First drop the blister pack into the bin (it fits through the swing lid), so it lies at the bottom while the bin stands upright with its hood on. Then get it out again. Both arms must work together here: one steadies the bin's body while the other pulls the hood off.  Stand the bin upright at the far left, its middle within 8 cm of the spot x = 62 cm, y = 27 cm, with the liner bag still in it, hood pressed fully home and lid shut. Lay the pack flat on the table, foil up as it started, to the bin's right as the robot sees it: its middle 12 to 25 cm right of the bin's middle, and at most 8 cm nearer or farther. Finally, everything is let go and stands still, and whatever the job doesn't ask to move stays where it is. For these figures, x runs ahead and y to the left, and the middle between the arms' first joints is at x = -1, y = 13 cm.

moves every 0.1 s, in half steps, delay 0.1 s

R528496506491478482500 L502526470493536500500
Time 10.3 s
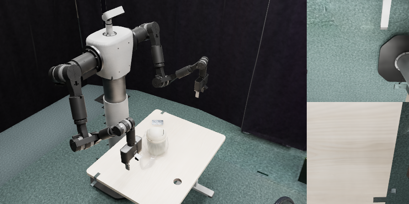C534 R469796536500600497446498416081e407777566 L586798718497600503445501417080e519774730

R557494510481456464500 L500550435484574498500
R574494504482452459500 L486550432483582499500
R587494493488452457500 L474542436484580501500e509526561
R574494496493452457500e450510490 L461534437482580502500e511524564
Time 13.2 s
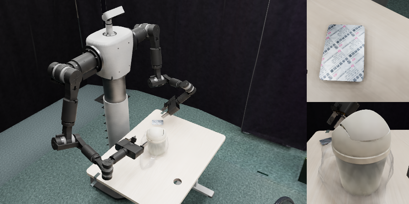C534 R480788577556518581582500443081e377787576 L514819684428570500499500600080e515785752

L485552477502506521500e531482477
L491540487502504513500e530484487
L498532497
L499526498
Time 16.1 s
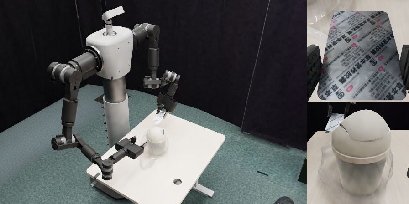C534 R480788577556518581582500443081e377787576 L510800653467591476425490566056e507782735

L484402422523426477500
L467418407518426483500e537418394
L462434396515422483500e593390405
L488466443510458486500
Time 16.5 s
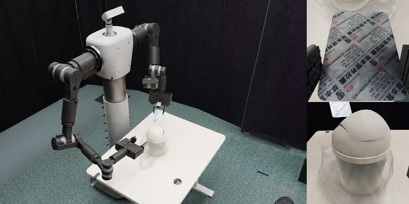C534 R480788577556518581582500443081e377787576 L505782636492598482401494511056e509769714

L505484482502492492500
L501496497
hold
hold
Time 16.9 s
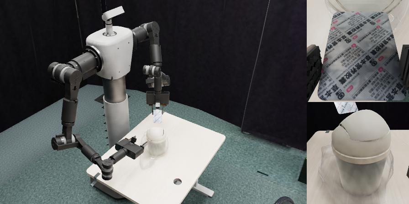C534 R480788577556518581582500443081e377787576 L504779631500599484400500501056e516761708

L501520483
L501542466500502500500
L502550460
L502550460501502502500e517486496
L503544465502504503500e516486494
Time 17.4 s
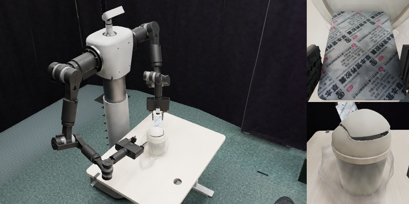C534 R480788577556518581582500443081e377787576 L504787624498599484400498501056e516761708

L506538470502502503500
L502530474501500509500
L501526480501500512500
L502514489500500507516
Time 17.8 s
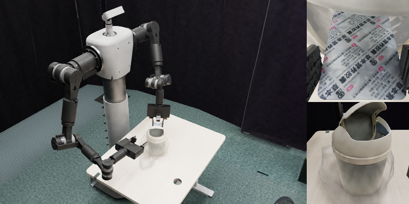C534 R480788577556518581582500443081e377787576 L505796618493599485400494503056e518759707

L501502497500500500516
L500500500500500500506
hold
hold
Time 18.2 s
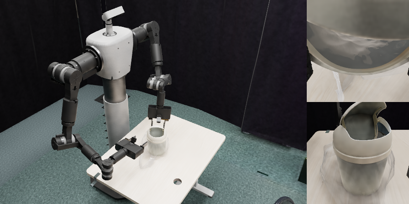C534 R480788577556518581582500443081e377787576 L505797617491599485400492503072e519759707

hold
L501460512499500491500
L501420523499500481500
L518460519473512492500
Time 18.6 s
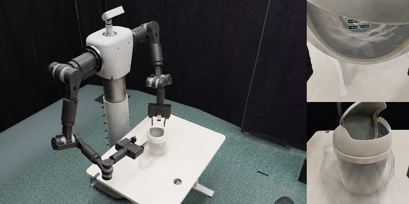C534 R480788577556518581582500443081e377787576 L505791619496599486400496502072e520760709

L538518513447522504500
R525482509491510511495 L542544527446522509500
R554464520480518520495 L534542530446522512500
R557458527476518521490 L532536529444518513500e475590665
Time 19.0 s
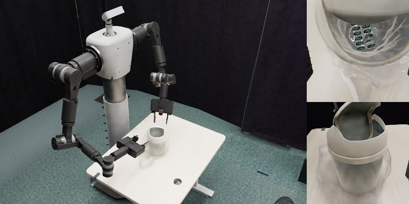C534 R484786578559525577579503438078e378787576 L510790620489586451402498520071e527771729

R554460527477518523490 L524534532443518516500e455580660
R550464525476520525490 L516528535443516523505
R546468522474522527490 L520522537446516524506
R544470519476522528490 L529522548448514523500
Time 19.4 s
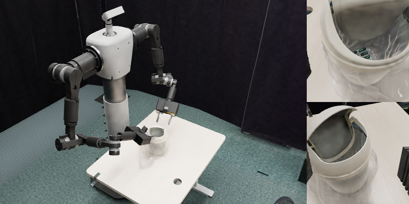C534 R495779583562550560566506425065e385785574 L513792624468552421407499536075e524784760

R542472516477524530490 L536520555448512523500
R540472514478530532490 L546522570450510526500
R537474512481534532490 L555516579445510529500e436524530
R523482509479538533490 L543508551463504520500e440524507
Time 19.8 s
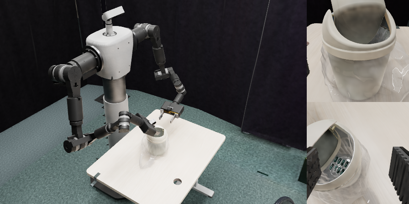C534 R502776586558571540549509413053e396781568 L517794633454519413411500547077e528783779

R515488504476544535490 L527496518483496514500e466514499
R499494506475552531490e594420464 L508498502
R498490533484558523490e598456517
R497508521489530512490
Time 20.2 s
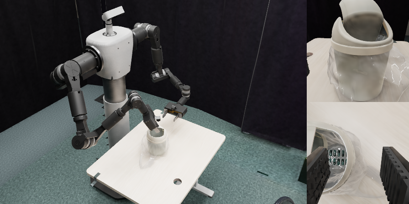C534 R504775587544590504504503400037e411760547 L523795640452500412412499548077e520786780

R506516516497502499490
R499516503500498500490
R497508499501500502493e494494492
Re499492491
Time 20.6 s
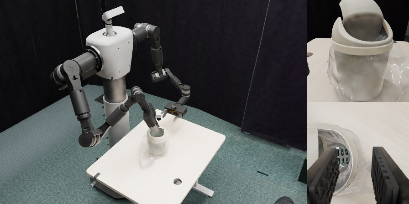C534 R504777590542591499497500400024e416759549 L523795640452500412412499548077e520786780

hold
hold
hold
R499524498 L487528484508500494500
R498550497 L475556466515500490500
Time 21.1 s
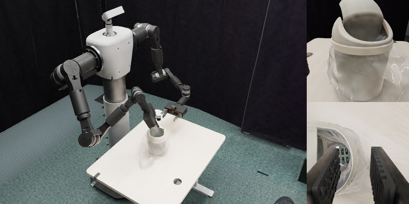C534 R505777590542591499497500400023e416759549 L523797639453502412412499547077e521786780

R496562508500500500504 L469560461518502491500
R497566517 L471560459518500491500
R495560518e480508499 L471558459517500489500e497502463
R496554515e484502494 L472556461519502490500e495502460
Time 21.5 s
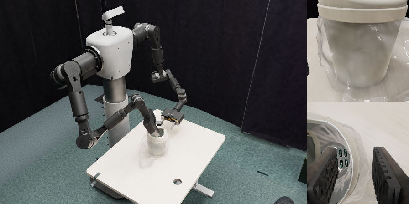C534 R505789592543590499497500400026e410763550 L517810631454517413412499547077e522786775

R497540495 L473544460514502493500
R496528483 L475536462508500494500
R497522488 L477528465
R498522497e494492487 L478522467
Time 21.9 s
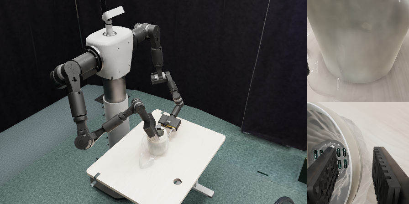C534 R505797591543590499497500400026e407763549 L512820624455528415412499547077e521786767

R498512501e499490488 L490512481
L496502493
hold
hold
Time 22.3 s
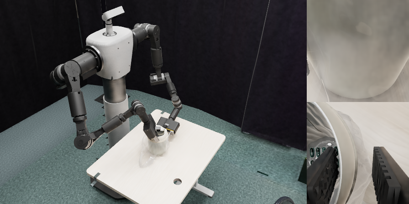C534 R504799591542591499497501400026e406763548 L510822620455528415412499547077e519786763

hold
R500500500500500500474 L499500496
R500500500500500500474 L497500492
R500500500500500500490 L496498491
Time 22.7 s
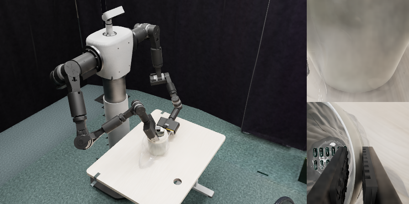C534 R504799591542591499497501400010e406762547 L510822620455528415412499547077e519786763

R500500500500500500492e504484485 L496498491
R500500500500500500492e507480481 L497500492500500500492
R498502497498500501492 L497500495500500500492
R500496500503500498492 L497500495500500500494
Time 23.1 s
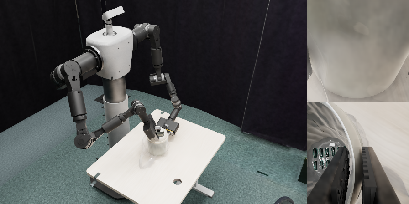C534 R504799591542591499497500400010e406760545 L509822618455528415412499547071e519786761

R500490500509500496492 L498500497
R498486497511502495492e485478469 L499498498500502500495
R499482496510502493492e485474467 L499500498
R498466494500500500492
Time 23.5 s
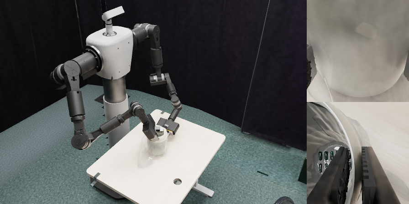C534 R504797591545589504497506400010e405759543 L509822618455528416412499547065e519786761

R499450498493500504492
R505438504491500504492
R506436506491500504492
R508460504494498502492e537462487
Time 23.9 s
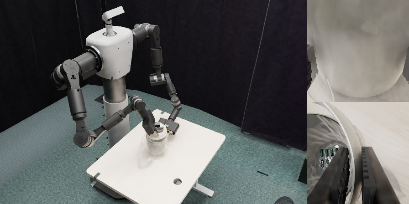C534 R503787590542591500496501400010e410754541 L509822617454528416412499547064e519786760

R507486503e513476487
hold
hold
hold
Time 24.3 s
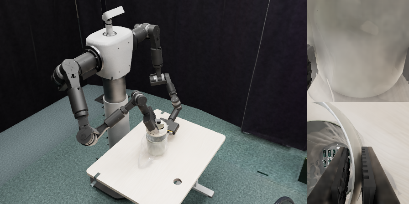C534 R504784591542591499498500400010e414750540 L509822617454528416412499547064e519786761

R536478445 L510496519500500500516
R570456389 L521492539500500500516
R536450363499500498492 L509452539504488495505
R488458369 L490412533511478491500
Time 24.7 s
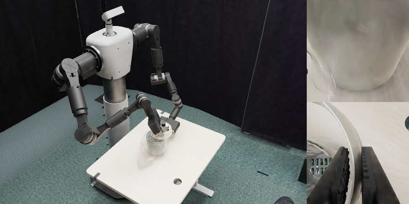C534 R512779577541591500499500400010e413745535 L512819621456529415411500546079e519786764

R459472369 L469402525512482489460
R449478368500500500492 L457398512513484491460e408530491
R439488379 L443414475517486493468e386528434
R432492382498502501492 L424430447518488498487
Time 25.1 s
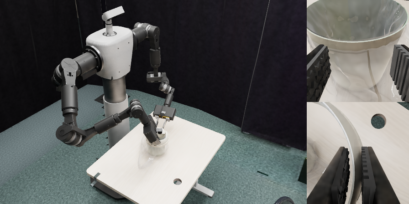C534 R506773555542591501502501400010e401737525 L508802626470541414406502534045e513789771

R422496401498500501492 L410450440521490496494
R414494410 L399464442524492496500
R447498449 L434472462510496501500
R482502481 L480486487
